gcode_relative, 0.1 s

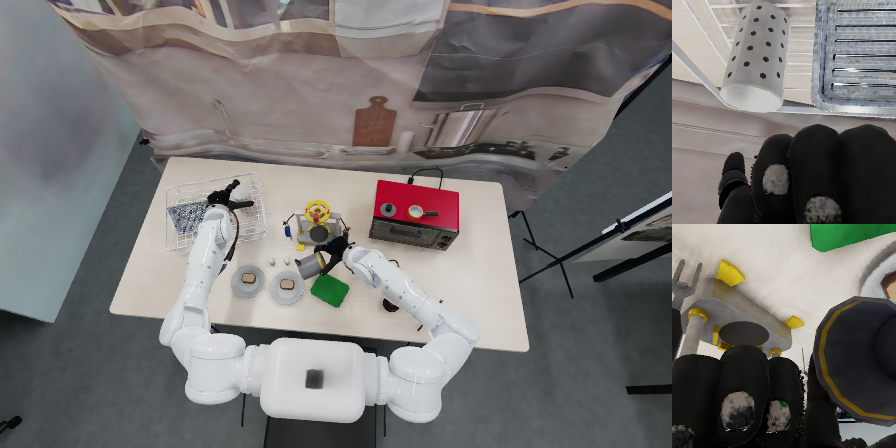R 407 21 130, -40 52 -75, -91 -35 24, 71, tips -37 -100 198, -25 -204 197, -4 -127 90, 6 -125 86, 10 -126 69. L 615 374 177, 35 -49 -80, 78 62 -5, 88, tips -74 100 184, -65 216 184, -11 134 94, -1 132 79, 10 126 67. Camera -47 -36 1305, 46 2 -89, 7 -100 1

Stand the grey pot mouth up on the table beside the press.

T1 G91 G1 X1.6 Y1.6 Z-0.2 A-1.2 B-2.1 C1.7 S28.3
T2 G91 G1 X8.5 Y10.2 Z-5.7 A1.6 B0.5 C1.4 S89.4
